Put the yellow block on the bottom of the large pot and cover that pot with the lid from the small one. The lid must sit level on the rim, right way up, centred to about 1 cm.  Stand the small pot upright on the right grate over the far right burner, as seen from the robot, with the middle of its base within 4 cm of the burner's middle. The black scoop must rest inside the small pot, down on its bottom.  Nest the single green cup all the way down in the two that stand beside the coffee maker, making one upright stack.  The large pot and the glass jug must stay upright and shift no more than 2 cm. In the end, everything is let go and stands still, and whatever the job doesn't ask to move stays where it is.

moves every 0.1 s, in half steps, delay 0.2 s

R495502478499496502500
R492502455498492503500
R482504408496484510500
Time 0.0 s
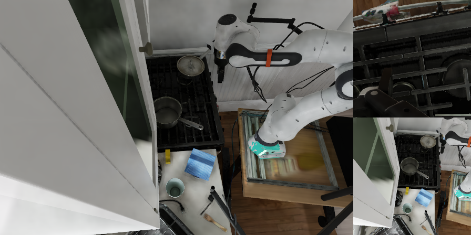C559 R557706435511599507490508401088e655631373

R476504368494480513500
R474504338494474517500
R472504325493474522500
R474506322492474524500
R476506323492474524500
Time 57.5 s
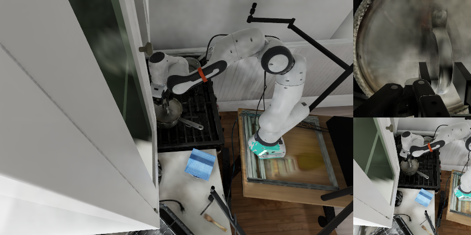C559 R482738410505600497590497544029e596641406

R578512416505538496500
R597544398507550497500
R608562391511556497500
R614568392514560500500
R615566397519562500500
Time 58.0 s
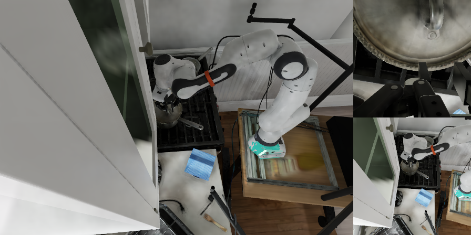C559 R491734394505600492596497527029e603634393

R613562401521562501500
R608556398518560504500
R603548392515558507500
R597540386511554509500
R594534382507550511500
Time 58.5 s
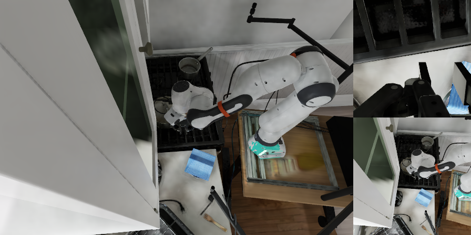C559 R510748368505599491599494489029e614629364

R590530374500544514500
R588526366495542516500
R587522361491538518500
R586518358487536518500
R584516354484532518500
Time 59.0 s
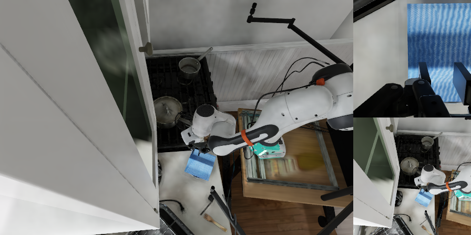C559 R527755342496599487591498459029e633632346

R585514352483530520500
R582514353481530519500
R583518351482528517500
R575518368484524514500
R568516380485520512500
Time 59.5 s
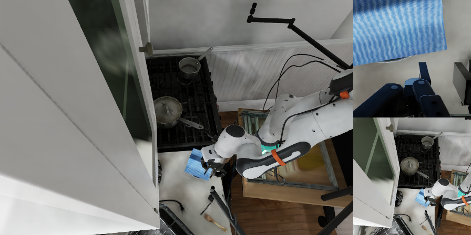C559 R541759314479595477580503440029e651635346

R553514403486514508500
R542512420489510503500
R530510444492504497500e477490507
R520508456493502496500
R515502460493498496500
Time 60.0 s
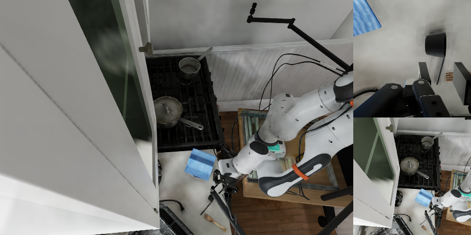C559 R550761299467591474571506430029e656636348

R513502463493498496500
R513500463496496495500
R514500462496496495500
R513500468498496496500
R509500478
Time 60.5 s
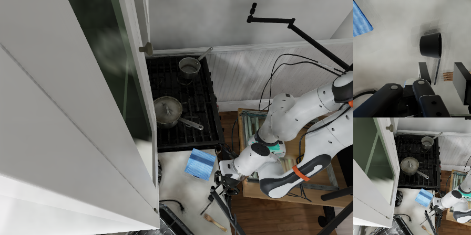C559 R551761297467591473570505429029e655636348

R505502492
hold
R500502504
R500500504
R497500505
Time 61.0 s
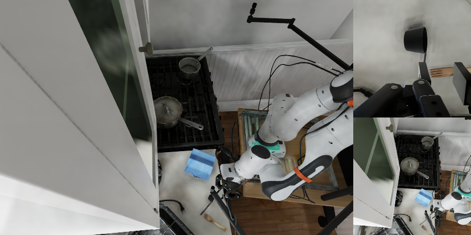C559 R552761293469591472571502430029e654635348

R497500505
R497500505
R500500504
R500500504
R500500504
R500500504
R489512495
R480522487
R467534473498498499500
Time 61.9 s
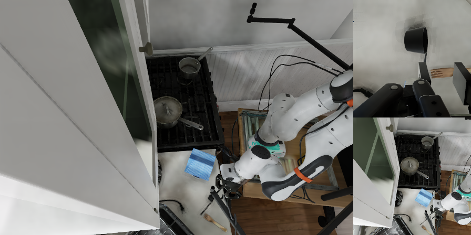C559 R552761293469591472571503430029e652635348

R461542457495498497500e352478481
R454542445492496495500
R451538439489496495500
R451532439488496497500
R455532444490496501500
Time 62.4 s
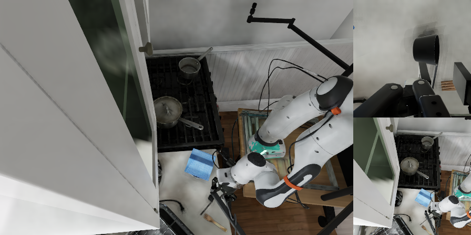C559 R548770292468592476571506429029e640635341

R465542450493496500500
R469550455
R469550462
R470546465501496506500
R474532470500496507500
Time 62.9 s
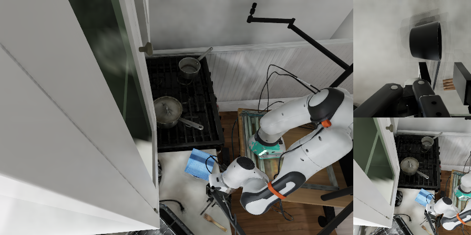C559 R542777286471591471571500429029e633639332

R477518472499496506500
R481506474497496505500
R484500473495496504500
R485496474493496503500
R488496474494496501500
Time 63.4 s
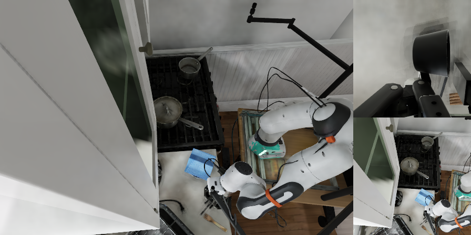C559 R541782285470592474571503429029e636645323

R489496479
R492498486
R497500493
hold
hold
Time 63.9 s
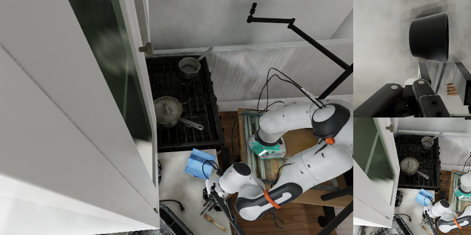C559 R539781282470591471572502430029e635646322

hold
hold
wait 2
R502498501500500500472
R502498501500500500472
R502498501500500500474
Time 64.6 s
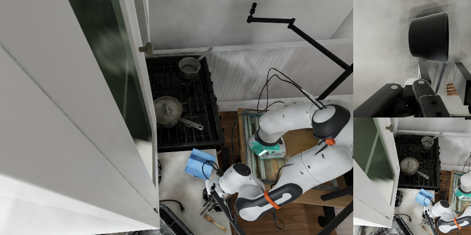C559 R539782282470591471572502431027e635646322

R502498501500500500484
R502498501500500500493
hold
hold
hold
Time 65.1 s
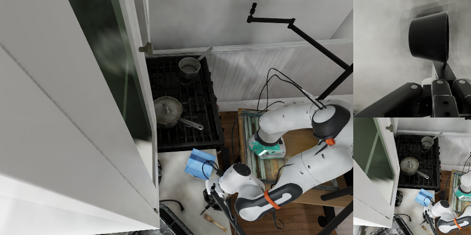C559 R539782282470591471572502431002e636646323

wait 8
R506478509
R514458516
R508432540501508503498
R504414559498514503498
R487412581497522505498
R474418599497526505498
R466430608497530505498
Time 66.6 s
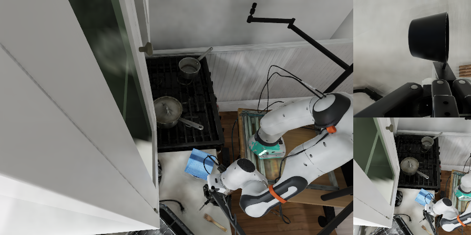C559 R536771288464590474569508428002e636640331

R459436611499532506498
R455438614499532509498
R448432614504534512498
R447428623504532512498
R448424633505532510498e591528474
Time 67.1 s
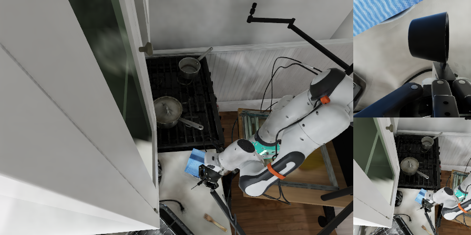C559 R526757308455587480554508416002e636632346

R458426648501528506498
R466432658497526501498
R477442667494520494498
R482450673492516490498
R487456676490512486498
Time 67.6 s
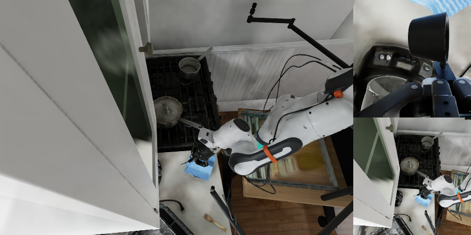C559 R515744333448584488536509407002e646634346

R489460681489510484498e486490519
R491464685489512484498e468484525
R490466682489512484498
R488472679488514485498
R488478679488516485498
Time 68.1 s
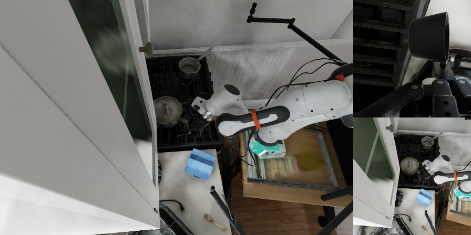C559 R512735367452587487526500404002e645633349

R490488680491518485498
R493496682492520486498e422476569
R498504682494522487498e424478577
R500510681494526487498
R505518682496532488498
